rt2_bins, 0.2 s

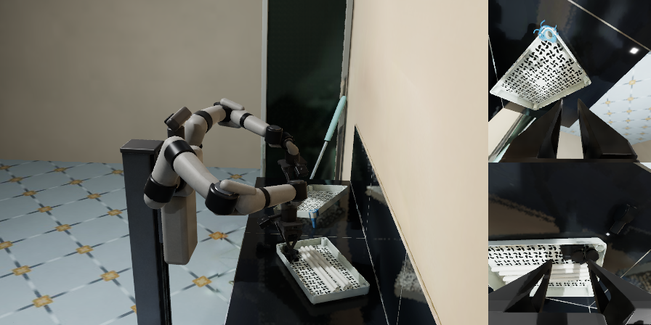R 431 -55 83, 1 -2 -100, -37 93 -2, 61. L 424 295 173, 3 13 -99, -89 -44 -8, 25. Base. Camera 497 -1553 925, -14 93 -34, 99 15 0

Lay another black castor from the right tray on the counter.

0 130 127 118 129 130 135 81 128 128 128 128 128 128 184 128 128 128
